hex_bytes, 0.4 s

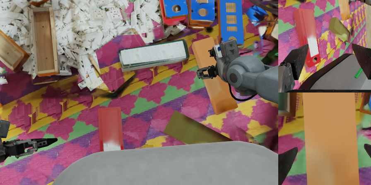R 256 1166 355, -10 94 33, 96 0 29, 101. L -245 942 83, 76 59 28, 63 -77 -7, 68. Camera 1201, 0 97 22, 100 0 0

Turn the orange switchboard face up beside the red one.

7F47FB83D8008008000068008008008008008004E2
